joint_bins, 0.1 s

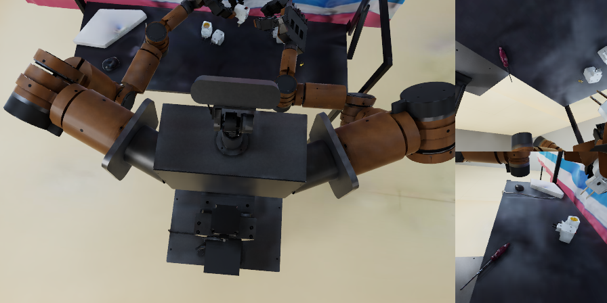R joints 134 -100 22 67 -50 -95 -40, 508 -72 238, 19 85 -49, -75 45 49, 69, tips -95 -69 153, -115 -140 154, -92 -160 153, -37 -90 43, -19 -109 35. L joints -105 -95 -96 82 -80 -21 -146, 536 30 235, -44 -74 -51, 87 -21 -44, 33, tips -96 77 146, -102 123 148, -66 125 145, -36 90 44, -19 110 34. Camera -296 -2 1281, 27 1 -96, 8 -100 1

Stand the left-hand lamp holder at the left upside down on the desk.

129 127 129 127 129 128 129 115 128 128 128 128 128 128 128 128 128 128 128 128 128 128 128 128 127 128 128 128 128 128 53 128 128 128 128 128 128 128 128 128 128 128 128 128 128 128
